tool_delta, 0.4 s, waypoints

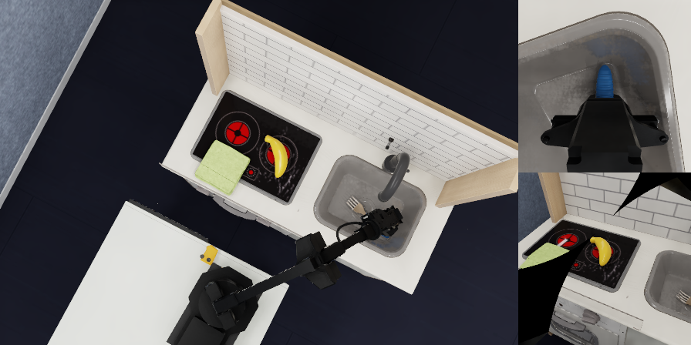R 313 1481 59, 0 100 1, -70 1 -71, 22. Camera 1445, 1 99 13, 100 -1 0

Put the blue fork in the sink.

R499500501500500500517
